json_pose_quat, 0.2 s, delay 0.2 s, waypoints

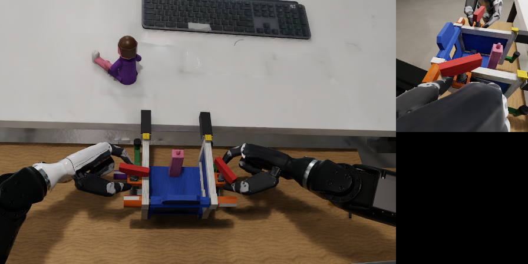R 401 39 17, -26 83 -49, 95 30 0, 25, tips -22 91 167, -23 137 174, -27 102 120, -46 104 116, -64 103 111. L 392 205 16, -15 -87 -47, 99 -17 1, 24, tips -6 92 164, -5 138 175, 7 99 121, 26 105 118, 44 109 116. Camera 8 192 713, 57 -13 -81, -2 -99 14
{"right": {"position": [0.401, 0.039, 0.017], "rotation": [0.408, -0.512, -0.694, -0.299], "gripper": 0.025, "thumb": [-0.022, 0.091, 0.167], "index": [-0.023, 0.137, 0.174], "middle": [-0.027, 0.102, 0.120], "ring": [-0.046, 0.104, 0.116], "little": [-0.064, 0.103, 0.111]}, "left": {"position": [0.392, 0.205, 0.016], "rotation": [0.335, 0.658, 0.550, -0.390], "gripper": 0.024, "thumb": [-0.006, 0.092, 0.164], "index": [-0.005, 0.138, 0.175], "middle": [0.007, 0.099, 0.121], "ring": [0.026, 0.105, 0.118], "little": [0.044, 0.109, 0.116]}}

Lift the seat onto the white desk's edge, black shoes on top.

{"right": {"position": [0.427, 0.041, 0.011], "rotation": [0.407, -0.513, -0.696, -0.295], "gripper": 0.000}, "left": {"position": [0.418, 0.205, 0.010], "rotation": [0.331, 0.658, 0.552, -0.391], "gripper": 0.000, "middle": [0.007, 0.099, 0.122]}}
